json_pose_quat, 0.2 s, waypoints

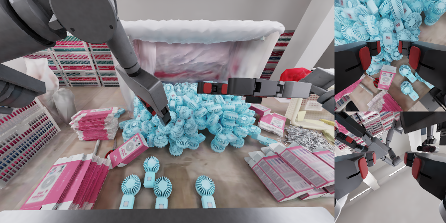R 438 -143 422, -28 94 18, -85 -33 41, 106. L 574 30 205, 41 -20 -89, -73 -66 -18, 71. Base. Head 0 35. Camera 129 -2 556, 81 -1 -58, -1 -100 0
{"right": {"position": [0.438, -0.143, 0.422], "rotation": [0.316, -0.419, 0.486, 0.699], "gripper": 0.106}, "left": {"position": [0.574, 0.030, 0.205], "rotation": [0.005, 0.881, -0.413, 0.233], "gripper": 0.071}, "base": [0.000, 0.000, 0.000], "head": [0.000, 0.611]}

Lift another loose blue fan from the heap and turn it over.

{"right": {"rotation": [0.313, -0.416, 0.487, 0.701]}, "left": {"position": [0.590, 0.026, 0.191], "rotation": [0.010, 0.876, -0.427, 0.223], "gripper": 0.075}, "head": [0.000, 0.609]}
